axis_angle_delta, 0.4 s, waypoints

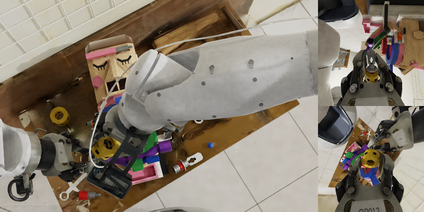R 329 62 323, -9 48 -87, 64 70 32, 50. L 324 105 262, -10 -59 -80, 99 -2 -10, 23. Camera 175 1 1114, 25 -6 -97, -25 -97 0

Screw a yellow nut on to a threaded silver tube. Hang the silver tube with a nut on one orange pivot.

right position: 0.0 0.2 -0.1; rotation: -0.08 0.48 -0.87 53.4; gripper: 4.8
left position: 0.0 -0.2 0.2; rotation: -0.96 -0.08 -0.25 0.6; gripper: 0.8
